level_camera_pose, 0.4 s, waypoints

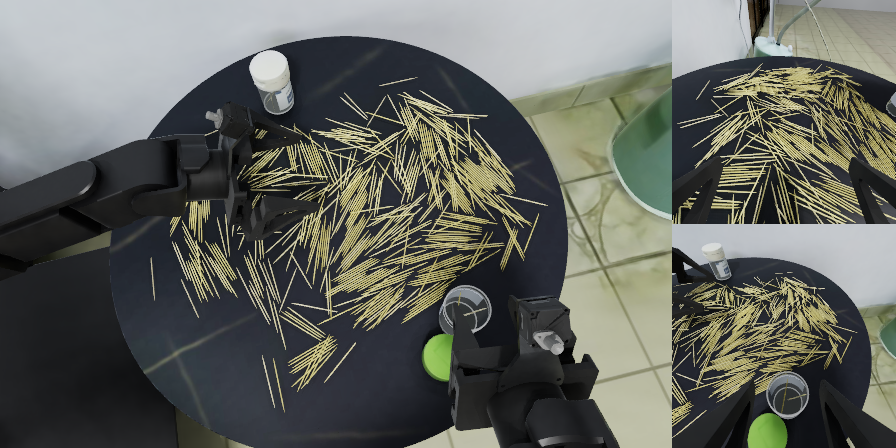R 108 435 99, -10 48 87, 99 1 11, 49. L -77 495 289, 90 37 21, 25 -4 -97, 99. Camera 565, -6 91 40, 100 7 0
R527609275490548587599501511049 L481624322590537521525496403099

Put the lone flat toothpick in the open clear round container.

R527608275490548587599500511050
